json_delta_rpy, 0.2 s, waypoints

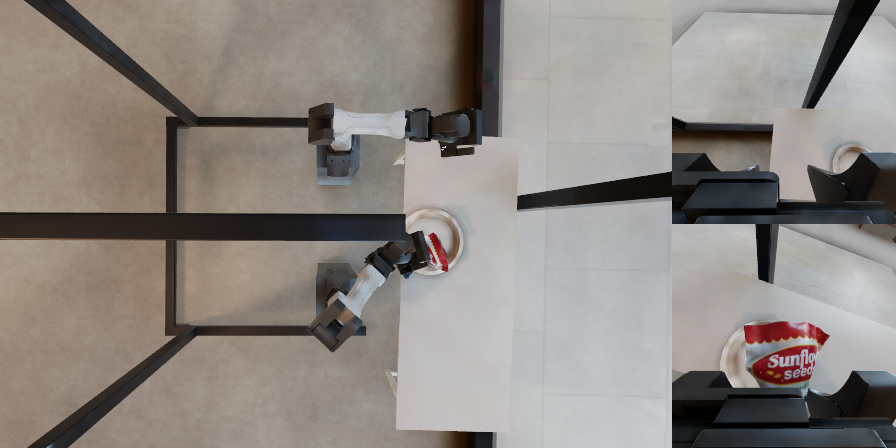R 238 -102 102, 74 5 -67, 24 -95 18, 57. L 340 246 293, 73 0 -68, 0 -100 1, 74. Camera -48 -11 1998, 2 0 -100, 100 0 2

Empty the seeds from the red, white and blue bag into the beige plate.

{"right": {"position": {"x": -12.1, "y": 27.2, "z": 21.6}, "rotation": {"roll": 2.4, "pitch": -2.7, "yaw": -2.5}, "grip": 0.22}, "left": {"position": {"x": -0.1, "y": 0.0, "z": -0.2}}}
